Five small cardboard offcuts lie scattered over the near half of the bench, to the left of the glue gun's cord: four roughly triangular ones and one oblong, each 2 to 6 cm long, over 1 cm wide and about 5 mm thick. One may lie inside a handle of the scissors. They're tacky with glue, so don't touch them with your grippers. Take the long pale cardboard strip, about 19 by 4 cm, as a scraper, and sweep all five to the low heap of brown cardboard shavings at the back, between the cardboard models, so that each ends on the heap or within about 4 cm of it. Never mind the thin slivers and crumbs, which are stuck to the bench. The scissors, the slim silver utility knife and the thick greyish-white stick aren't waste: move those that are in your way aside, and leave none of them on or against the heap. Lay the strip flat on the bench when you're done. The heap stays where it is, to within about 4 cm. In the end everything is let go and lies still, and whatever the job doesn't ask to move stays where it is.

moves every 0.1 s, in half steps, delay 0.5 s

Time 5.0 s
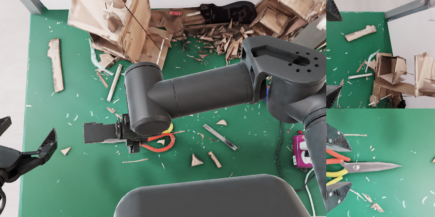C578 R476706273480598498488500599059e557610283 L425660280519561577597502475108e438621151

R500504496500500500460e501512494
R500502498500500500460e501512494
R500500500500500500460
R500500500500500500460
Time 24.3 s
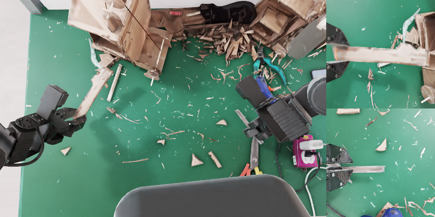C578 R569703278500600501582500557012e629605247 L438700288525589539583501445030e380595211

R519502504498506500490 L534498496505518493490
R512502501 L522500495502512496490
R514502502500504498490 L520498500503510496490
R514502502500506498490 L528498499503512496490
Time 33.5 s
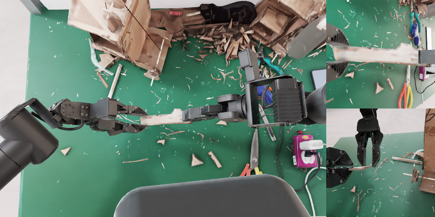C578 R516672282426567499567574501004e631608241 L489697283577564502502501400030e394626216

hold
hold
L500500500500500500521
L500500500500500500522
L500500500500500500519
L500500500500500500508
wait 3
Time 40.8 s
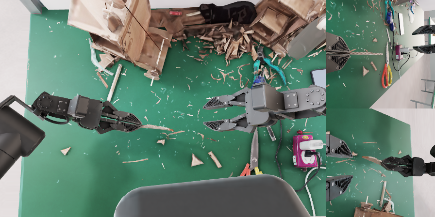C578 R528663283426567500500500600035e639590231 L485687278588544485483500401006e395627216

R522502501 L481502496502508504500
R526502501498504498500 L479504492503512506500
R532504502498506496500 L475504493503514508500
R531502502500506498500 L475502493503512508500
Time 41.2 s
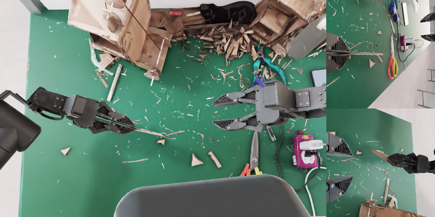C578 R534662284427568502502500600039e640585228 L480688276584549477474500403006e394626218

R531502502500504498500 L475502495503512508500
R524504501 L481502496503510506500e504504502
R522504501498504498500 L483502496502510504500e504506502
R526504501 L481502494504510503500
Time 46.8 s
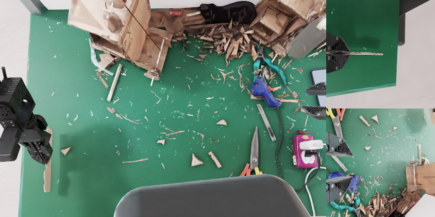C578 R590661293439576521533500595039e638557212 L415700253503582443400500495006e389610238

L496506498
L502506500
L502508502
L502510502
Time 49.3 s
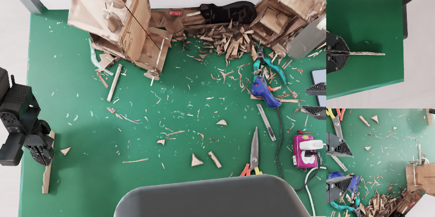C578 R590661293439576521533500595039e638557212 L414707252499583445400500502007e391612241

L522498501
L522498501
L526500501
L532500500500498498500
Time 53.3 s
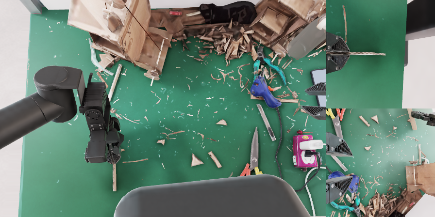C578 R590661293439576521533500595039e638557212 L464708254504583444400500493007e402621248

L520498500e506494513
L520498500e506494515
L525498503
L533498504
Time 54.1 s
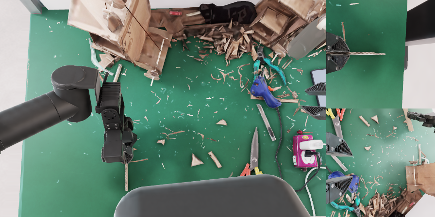C578 R590661293439576521533500595039e638557212 L474708254504583444400500493007e407623252

L531498502500498500500
L529500503
L518500502e510494515
L520500502e510494517
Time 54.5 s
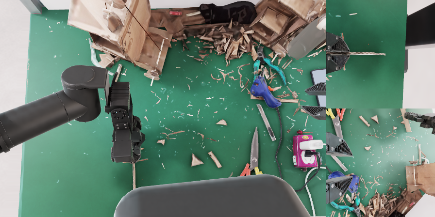C578 R590661293439576521533500595039e638557212 L479708254504583444400500493007e410625254

L523498505
L531498504
L529498503
L518498502
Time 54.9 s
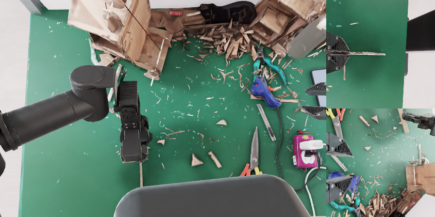C578 R590661293439576521533500595039e638557212 L484708254505583444400500492007e413626256

L518500502500498500500
L523500503
L529498503
L531498502500498500500
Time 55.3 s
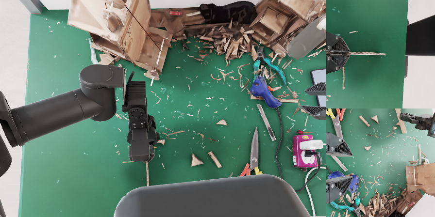C578 R590661293439576521533500595039e638557212 L490708255505583444400500492007e416627258

L520500502
L520500502
L524500501500496500500e514496514
L531498502e516496514
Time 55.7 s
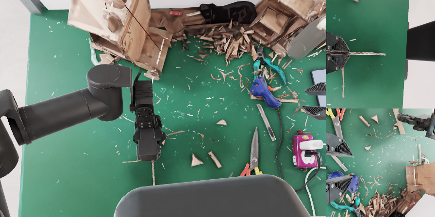C578 R590661293439576521533500595039e638557212 L494708255505583445400500491007e419628259

L527498503500498500500
L520498502
L519500504500496500500
L525500503500494500500
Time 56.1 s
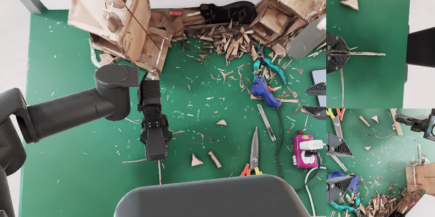C578 R590661293439576521533500595039e638557212 L499708255506583445401500490007e422629261

L531498502500494500500
L532498502500494500500
L521498504
L521500504500492500500
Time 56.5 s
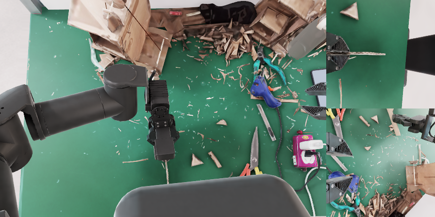C578 R590661293439576521533500595039e638557212 L504708256507583445401500488007e425629262

L527500505500488500500
L532498502500488498500
L532498502500488498500
L520498502500492500500
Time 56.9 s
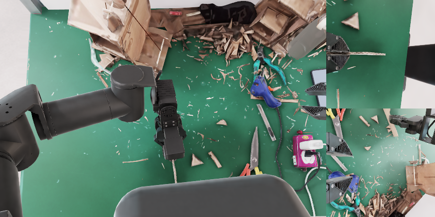C578 R590661293439576521533500595039e638557212 L509708256509583445401500484007e428630263

L522498501502488500500
L529498503502482500500
L531498502500480498500
L525498505500482498500
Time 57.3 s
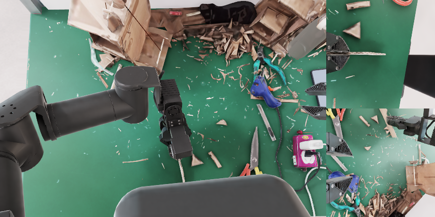C578 R590661293439576521533500595039e638557212 L514708257513583446403500477007e429631262

L523498507500478500500
L525498509500474500500
L525498507500474498500
L525498507500474498500
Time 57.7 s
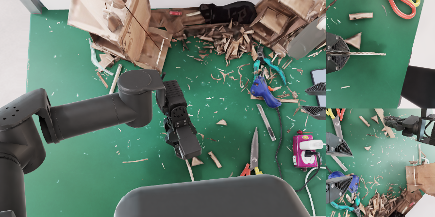C578 R590661293439576521533500595039e638557212 L519709257518584448406500467007e430632261

L525498509498470500500
L521498510498476500500
L520498512500476500500
L524498515500472500500
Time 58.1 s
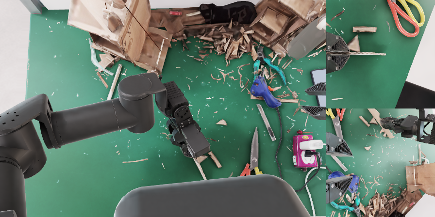C578 R590661293439576521533500595039e638557212 L525709259527584452413500451007e430634259

L522498512500474498500
L522498514500476498500
L520498518500474500500
L521498522500474500500
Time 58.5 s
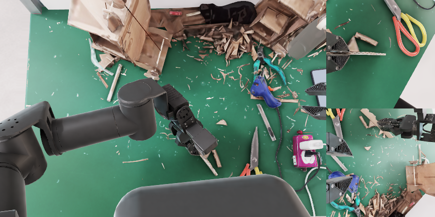C578 R590661293439576521533500595039e638557212 L529709261535583458423500436007e429637256

L521498522500478498500
L519498524500478498500e512518480
L517498524500478500500e514518480
L514496518500482500500
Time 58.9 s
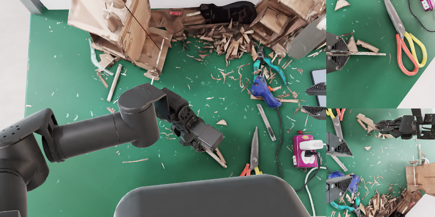C578 R590661293439576521533500595039e638557212 L534709265543583465437500422007e430639252

L513496523500484498500
L511496527500484498500
L512498529500484500500
L512500529500484500500
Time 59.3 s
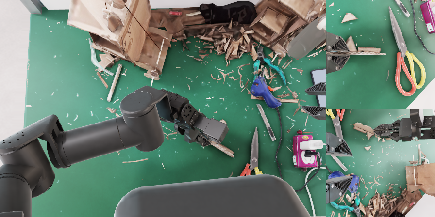C578 R590661293439576521533500595039e638557212 L537709270548583473451500413007e432642250

L508500519500490500500
L504500520500492500500
L505498526500490500500
L506498532500490500500
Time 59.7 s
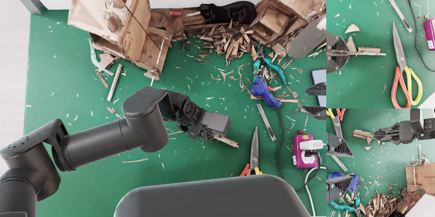C578 R590661293439576521533500595039e638557212 L540709274551583479462500408007e434644248

L508498529500490498500
L505498522500492498500
L503498522500494500500
L503500526500494500500
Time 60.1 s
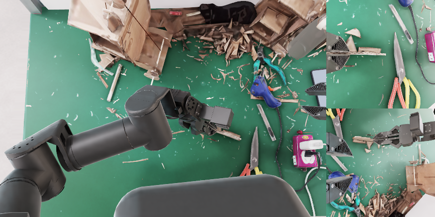C578 R590661293439576521533500595039e638557212 L541709279552584483469500405007e436644248

L504498534500492500500
L504498536500492500500
L503498526502494500500
L501498524502494500500
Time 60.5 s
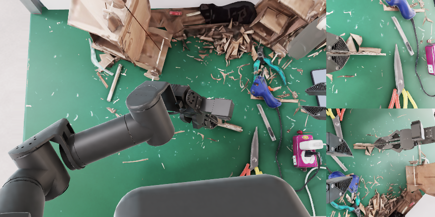C578 R590661293439576521533500595039e638557212 L542709284554583486475500403007e438645248

L501498528
L502498534500494500500e507488521
L503498538500494500500e507488523
L500498536502496500500
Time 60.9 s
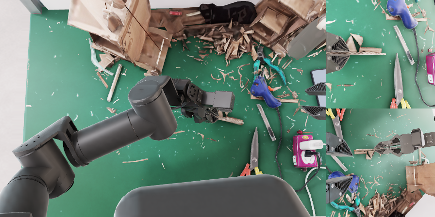C578 R590661293439576521533500595039e638557212 L543709289554583489480500402007e441644249

L502498534502494500500
L502498534500494500500
L502498534
L500498536502496500500
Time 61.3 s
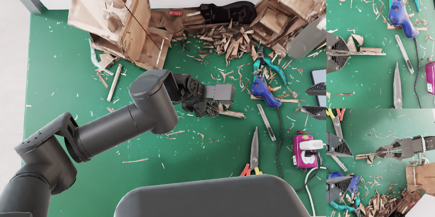C578 R590661293439576521533500595039e638557212 L543709294555583490483500401007e442644251

L500498536502494500500
L500496536e507484523
L500496536500496500500e507482527
L500498536
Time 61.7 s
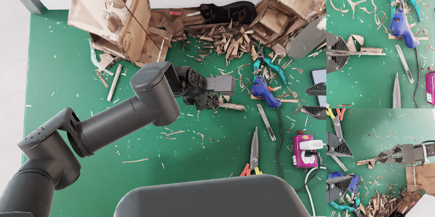C578 R590661293439576521533500595039e638557212 L544709299555583492486500401007e444642254

L504498532502498500500
L504496532500496500500
L500496534
L500496536
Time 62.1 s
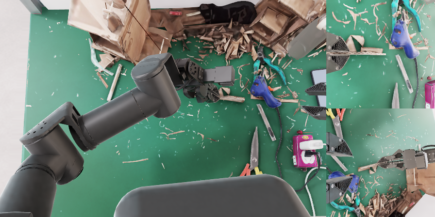C578 R590661293439576521533500595039e638557212 L544709306556583494489500401007e446641256

L500496536502496500500
L502496536e509480525
L502496532e507478525
L500496532502498502500
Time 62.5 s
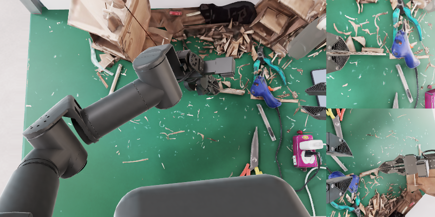C578 R590661293439576521533500595039e638557212 L545709312555583495491500400007e449638260

L503498522
L502496520
L501496522
L501496522
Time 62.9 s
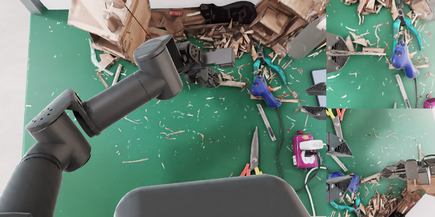C578 R590661293439576521533500595039e638557212 L545709318556583496493500400007e451636263

L500496520e504482518
L500496520500498500500e502482518
L498496520
L502498516
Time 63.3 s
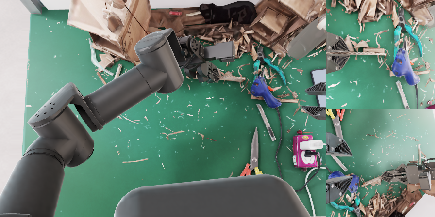C578 R590661293439576521533500595039e638557212 L545709322555583497494500400007e453634265

L504496514
L501496512
L501496512500498500500
L501496512
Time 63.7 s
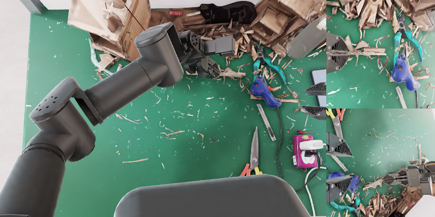C578 R590661293439576521533500595039e638557212 L545709325555583497495500400007e454632268

L501496512e498484514
L500496514e498482516
L494498517
L496498517
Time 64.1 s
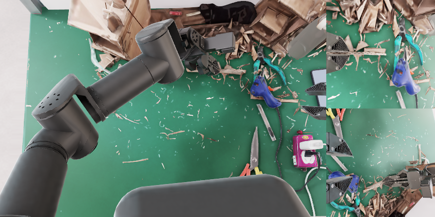C578 R590661293439576521533500595039e638557212 L545709327555584498495500400007e456630269

L503496512
L503496512502498498500
L501496508
L501496506e499490508
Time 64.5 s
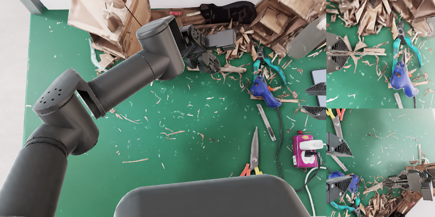C578 R590661293439576521533500595039e638557212 L546709329555583498496500400007e457628271

L500498504e499490508
L495498507
L495498505
L497498504
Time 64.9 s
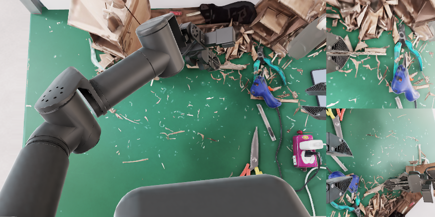C578 R590661293439576521533500595039e638557212 L546709331555583498497500400007e458627271

L500496502
L500498502
hold
hold
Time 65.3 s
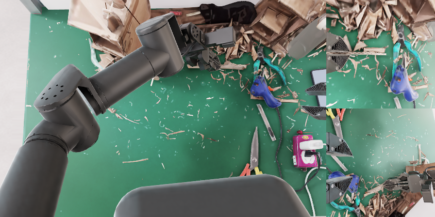C578 R590661293439576521533500595039e638557212 L546709331556583499497500400007e458626272

hold
L499498490
L497496478498500502500
L500496466
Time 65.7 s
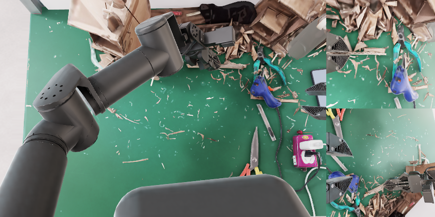C578 R590661293439576521533500595039e638557212 L546709331556583499497500400007e457627272

L504496463
L500498464492500499500
L500500464486500500500
L498502466486498500500
L500500466486498500500
L498500464486498500500e492496503
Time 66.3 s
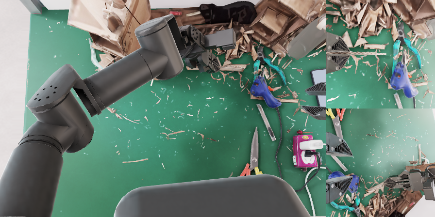C578 R590661293439576521533500595039e638557212 L545707327555584499497500400007e454627272

L499500478492500499500e493494505
L496500482492500501500
L497500474486498500500
L496500470486498500500
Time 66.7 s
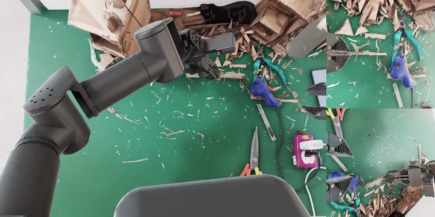C578 R590661293439576521533500595039e638557212 L545707322555583493498492400007e452628271

L497500472488498499500
L499500472488498499500
L499500478488500499500
L500502480490500501500
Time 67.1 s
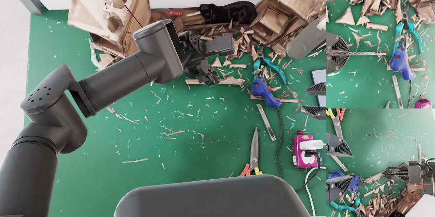C578 R590661293439576521533500595039e638557212 L544707316555582485499483401007e451628271

L502504482494500501500
L506502481494500499500
L504502479494500499500
L502502482494500501500e498496504
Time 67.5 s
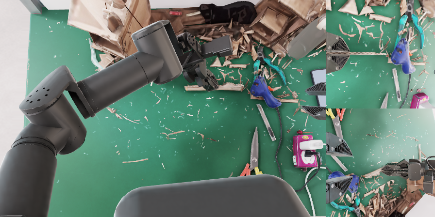C578 R590661293439576521533500595039e638557212 L543707311556580479500475403007e451628271

L502502484494500499500e498494504
L497504490496500500500
L497504490496498500500
L499502488496500500500
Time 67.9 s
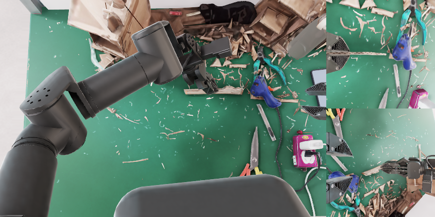C578 R590661293439576521533500595039e638557212 L543708309556580477500472404007e451628271

L500502486494500501500
L500504486
L500504486494500501500
L502504484494500499500
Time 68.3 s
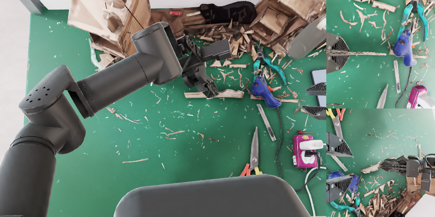C578 R590661293439576521533500595039e638557212 L543708307556579474501469405007e450628271

L502504484
L502502484494500501500
L503500488
L503500494
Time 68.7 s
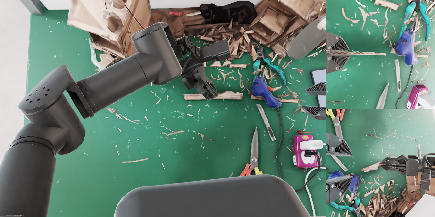C578 R590661293439576521533500595039e638557212 L543708305556578473501466406007e450628271

L503500496
L503500496
L503500496
L503500496
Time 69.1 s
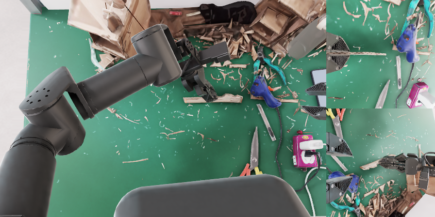C578 R590661293439576521533500595039e638557212 L543709303556578470501464407007e450628271

L503500496
hold
Le497494504
Le495494505
L497500504
L497500504
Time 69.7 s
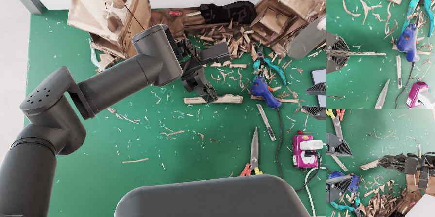C578 R590661293439576521533500595039e638557212 L543709303555578470501463407007e450628271

hold
hold
hold
hold
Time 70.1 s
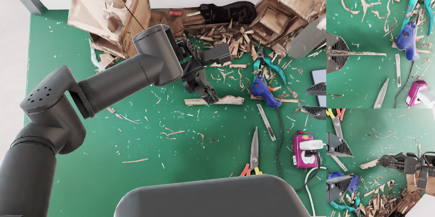C578 R590661293439576521533500595039e638557212 L544709302555577469501463407007e451628271

hold
L500500500500500500524
L500500500500500500524
L500500500500500500518
